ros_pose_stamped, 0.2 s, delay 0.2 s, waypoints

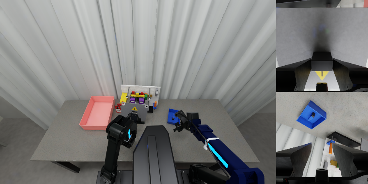R 310 -223 243, 62 9 -78, -36 91 -19, 44. L 414 114 200, 99 -5 -13, 6 99 11, 40. Camera -105 74 996, 70 1 -72, -1 -100 -1
right_pose: {position: {x: 0.3097, y: -0.2233, z: 0.2429}, orientation: {x: -0.208, y: 0.919, z: -0.027, w: 0.334}}
right_gripper: {position: 0.0444}
left_pose: {position: {x: 0.4141, y: 0.1142, z: 0.1999}, orientation: {x: 0.061, y: 0.749, z: 0.023, w: 0.660}}
left_gripper: {position: 0.0400}

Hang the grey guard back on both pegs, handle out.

right_pose: {position: {x: 0.3097, y: -0.2226, z: 0.2424}, orientation: {x: -0.208, y: 0.919, z: -0.028, w: 0.334}}
right_gripper: {position: 0.0452}
left_pose: {position: {x: 0.4320, y: 0.0961, z: 0.2159}, orientation: {x: 0.039, y: 0.714, z: -0.018, w: 0.699}}
left_gripper: {position: 0.0000}
